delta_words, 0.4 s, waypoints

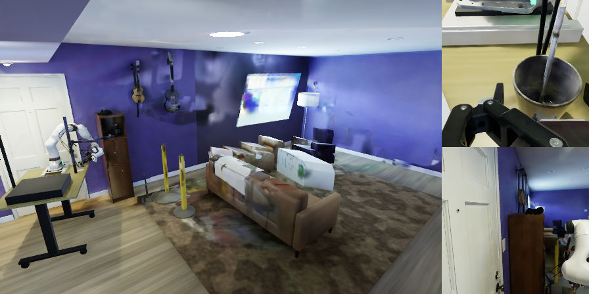R -1956 1227 3005, -85 44 -30, -33 0 94, 88. Camera 1035, 0 31 95, 100 0 0

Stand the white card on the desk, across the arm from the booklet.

R right 75 up 55 away 42 cw 5 close 1
